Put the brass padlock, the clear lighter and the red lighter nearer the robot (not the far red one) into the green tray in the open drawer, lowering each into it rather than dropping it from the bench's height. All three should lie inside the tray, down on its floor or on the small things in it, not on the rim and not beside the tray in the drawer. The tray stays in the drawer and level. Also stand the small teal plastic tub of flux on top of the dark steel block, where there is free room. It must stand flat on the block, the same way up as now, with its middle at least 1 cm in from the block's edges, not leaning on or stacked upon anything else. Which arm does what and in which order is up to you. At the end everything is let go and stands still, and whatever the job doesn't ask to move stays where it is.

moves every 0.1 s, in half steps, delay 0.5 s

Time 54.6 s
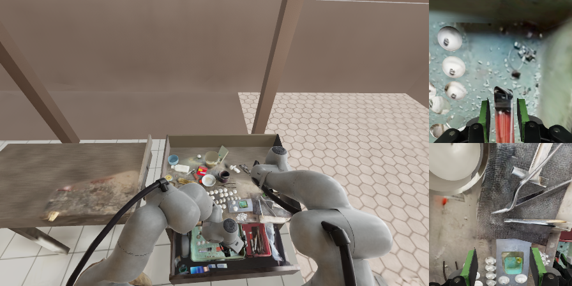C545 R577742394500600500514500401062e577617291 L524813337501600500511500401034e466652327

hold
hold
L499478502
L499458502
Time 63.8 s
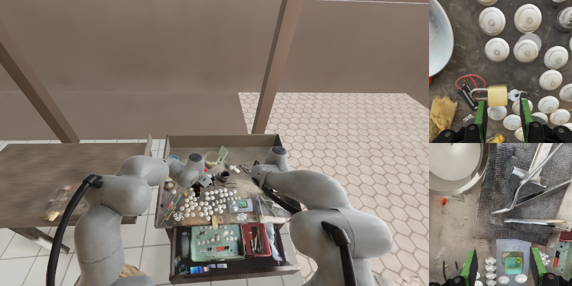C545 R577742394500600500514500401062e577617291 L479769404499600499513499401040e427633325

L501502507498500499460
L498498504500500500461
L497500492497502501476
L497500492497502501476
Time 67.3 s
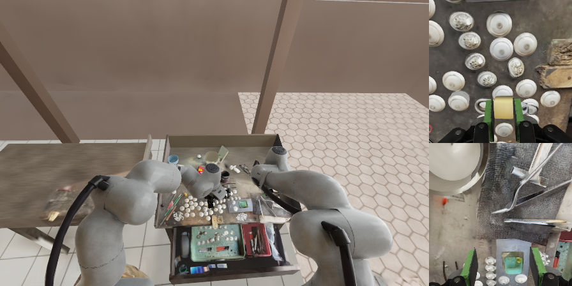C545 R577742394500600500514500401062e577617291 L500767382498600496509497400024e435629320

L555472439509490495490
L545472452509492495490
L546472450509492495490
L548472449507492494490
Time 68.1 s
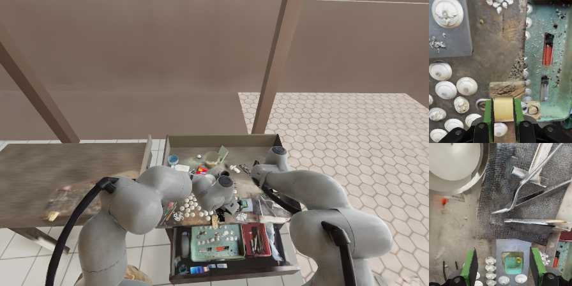C545 R577742394500600500514500401062e577617291 L515767365498600497509497400024e442627316

L556486442509492495490
L544484458509492495490
L542504464507494494490
L541522470508494492490
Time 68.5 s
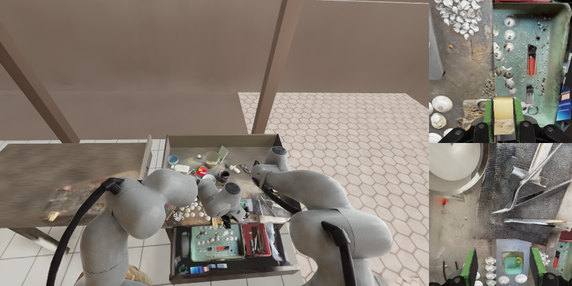C545 R577742394500600500514500401062e577617291 L522767356497600496509497400024e445626314

L545542467508494492490
L542566473508494492490
L539584480505494493490
L534594491503494493490
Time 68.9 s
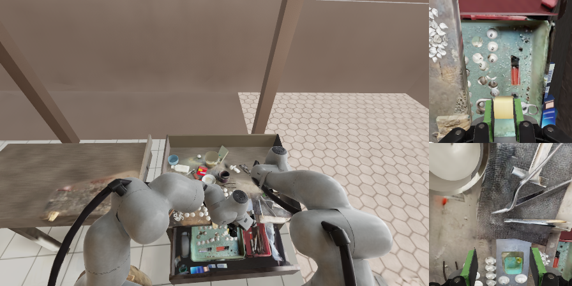C545 R577742394500600500514500401062e577617291 L530768345497600496509497400024e450627312

L531570505503494493490
L529570513503496493490
L529570519506496492490
L528578521506494492490
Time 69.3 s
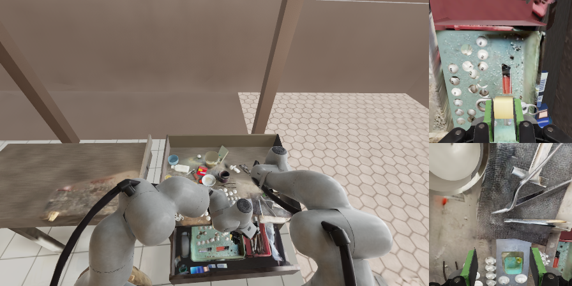C545 R577742394500600500514500401062e577617291 L532774340497600498510499400024e454629313

L530560517506494492490
L530560515503494493490
L530554515506496492490
L529548519506496492490
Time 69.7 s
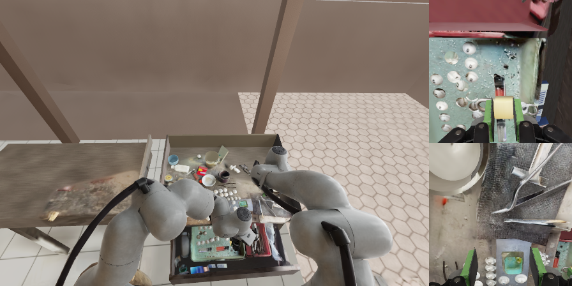C545 R577742394500600500514500401062e577617291 L533787337496600498509498400024e460636317

L528544516506496492490
L528528516506494492490
L528522516506494492490
L527516518506494492490
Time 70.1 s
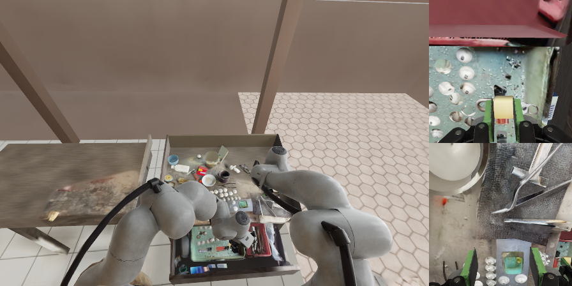C545 R577742394500600500514500401062e577617291 L533799337496600497510498400024e465644321

L525514518506496492490
L525512518506496492490
L526512516506496492490
L526512516506496492490
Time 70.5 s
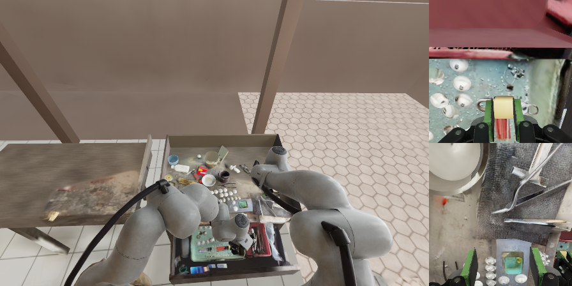C545 R577742394500600500514500401062e577617291 L533805337496600497510498400024e468649323

L526514516506496492490
L525512513506494492490
L523512512506494492490
L523512512504496491490
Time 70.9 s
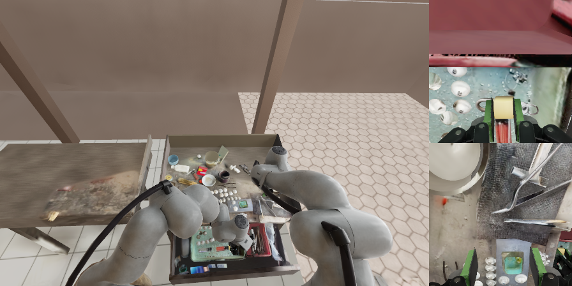C545 R577742394500600500514500401062e577617291 L533808338496600497510498400024e469651323

L523512512504496491490
L521512511504496491490
L521512511504496491490
L521512511503496493490
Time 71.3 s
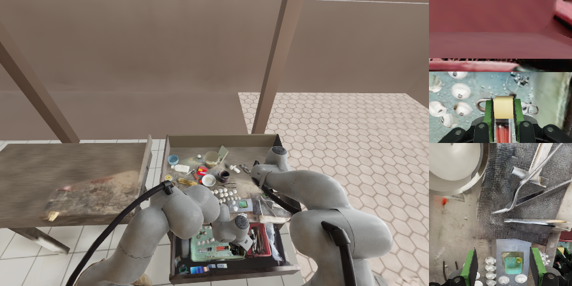C545 R577742394500600500514500401062e577617291 L534809338496600498510498400024e470652323

L521512511503496493514
L521512511503496493512
L521512511503496493512
L521510511503496493506
L519504511503496493500
L514498508502496495500
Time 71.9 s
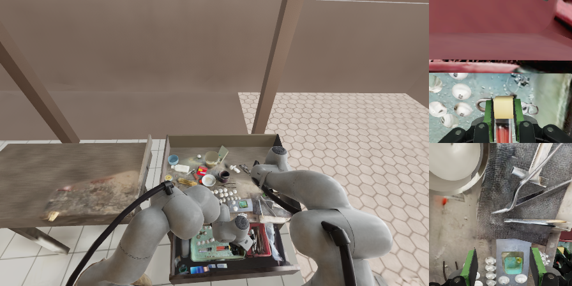C545 R577742394500600500514500401062e577617291 L534809338496600498510499400024e470652323

L507492505
L501490503
L497492501
L497492501
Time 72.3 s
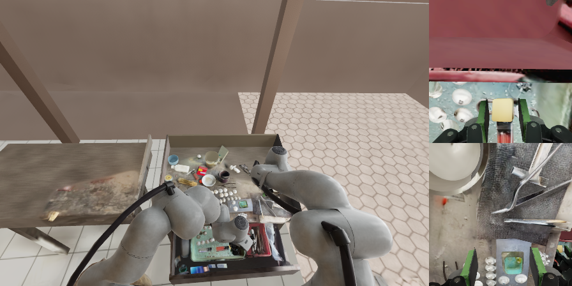C545 R577742394500600500514500401062e577617291 L535811339498600499511499401036e471653324

L496492500
L496492500
L496492500
L496492500
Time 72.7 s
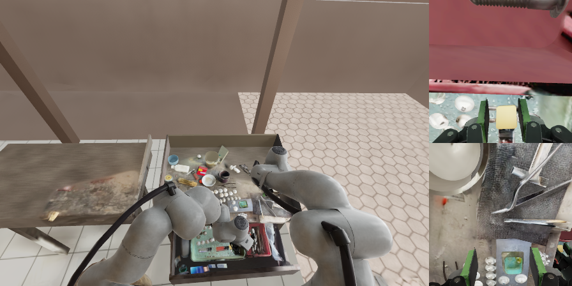C545 R577742394500600500514500401062e577617291 L537811339500600499512499401036e472654324

L496492500
L496492500
L494494499
L495496498
L493498495
L495498496
L496500498
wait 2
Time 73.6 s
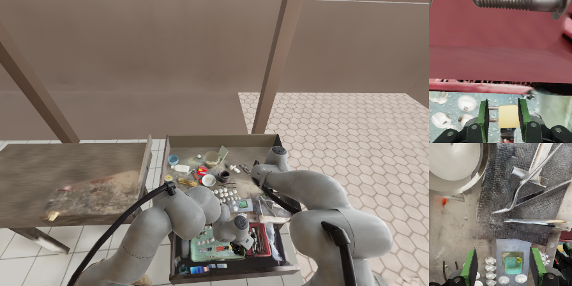C545 R577742394500600500514500401062e577617291 L537811340501600500512500401036e471654324

L500480500
L500460500
L500418500
L499384497
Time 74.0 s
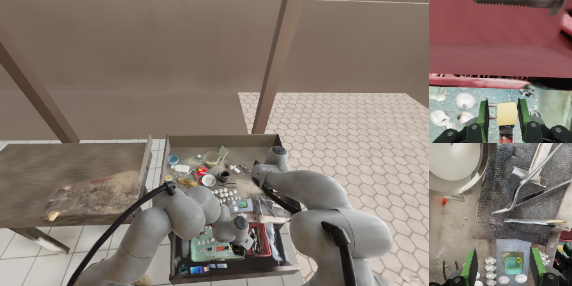C545 R577742394500600500514500401062e577617291 L536810340500600500512500401036e471653323

L496354494
L491338492
L486340492
L485346489
L485378489495504502500
L490406489495504502500
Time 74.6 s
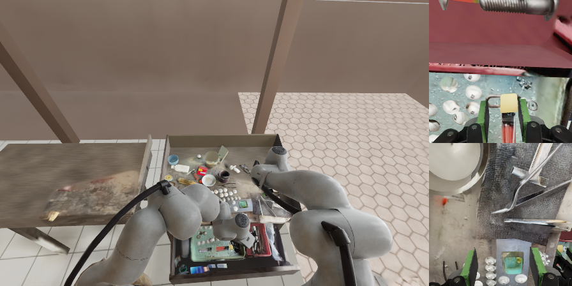C545 R577742394500600500514500401062e577617291 L538801341501600501512501401036e468646321

L494446489494504499500
L500476489494502499500
L503494488492502499500
L507500490492502499500
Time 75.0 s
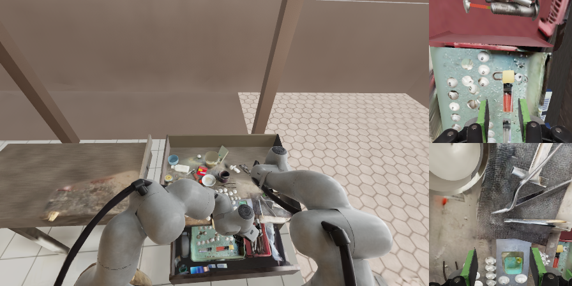C545 R577742394500600500514500401062e577617291 L537775341500600502513502401036e458631313

L510498491492502499500
L511496494492502499500
L511496496492502499500
L511498500
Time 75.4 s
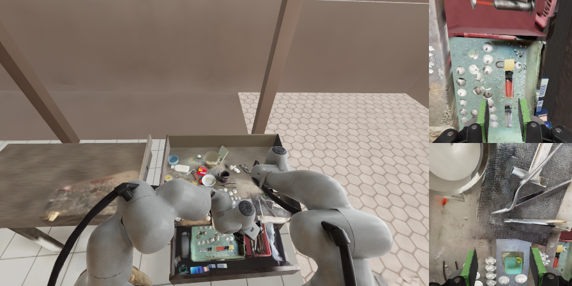C545 R577742394500600500514500401062e577617291 L535768341499600504512504401036e454625308

L510498502
L510500502
L508504501
L504506500
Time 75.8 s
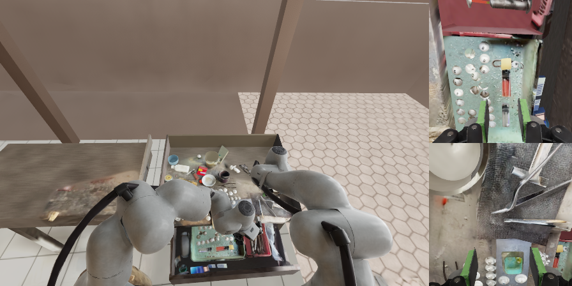C545 R577742394500600500514500401062e577617291 L535768339499600502512502401036e454625308

L504508500
L503508499
L503508499
L503506499
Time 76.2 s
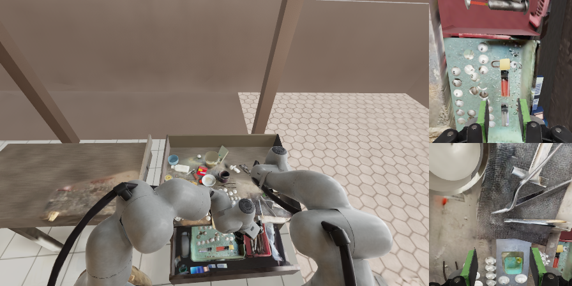C545 R577742394500600500514500401062e577617291 L536767340500600500511500401036e453625308

hold
hold
hold
hold
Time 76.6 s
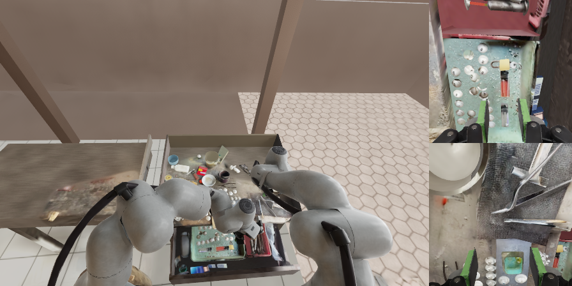C545 R577742394500600500514500401062e577617291 L536768340500600500511500401036e453626308

hold
hold
hold
hold
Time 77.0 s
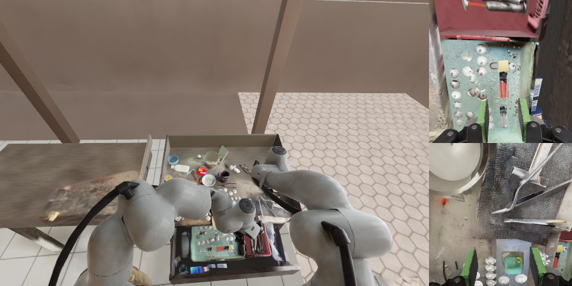C545 R577742394500600500514500401062e577617291 L537768339500600499512499401036e454626309

hold
hold
hold
hold
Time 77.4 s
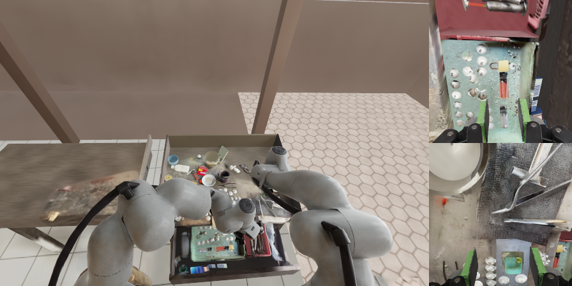C545 R577742394500600500514500401062e577617291 L537768339500600499512499401036e454626309

hold
hold
hold
hold
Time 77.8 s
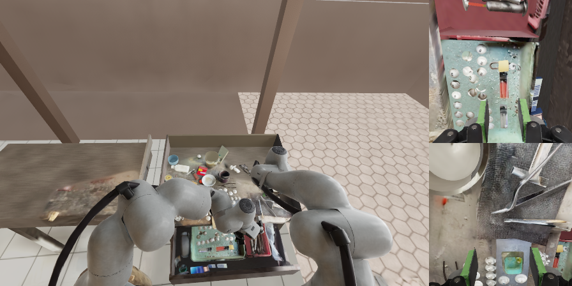C545 R577742394500600500514500401062e577617291 L537768339500600499512499401036e454626309

done
